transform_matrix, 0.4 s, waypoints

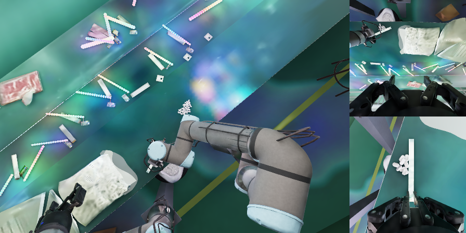R 300 53 17, 1 -2 -100, 94 35 0, 15. L 377 365 436, 49 1 -87, 1 100 1, 88. Camera 295 -32 1059, 9 -7 -99, -63 -77 0
right matrix: -0.352 0.936 0.008 0.300 0.936 0.352 -0.024 0.053 -0.025 -0.001 -1.000 0.017; gripper: 0.015
left matrix: -0.874 0.013 0.485 0.377 0.018 1.000 0.005 0.365 -0.485 0.013 -0.874 0.436; gripper: 0.088

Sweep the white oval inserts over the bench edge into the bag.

right matrix: -0.312 0.950 0.007 0.282 0.949 0.313 -0.031 0.047 -0.031 -0.003 -1.000 0.017; gripper: 0.000
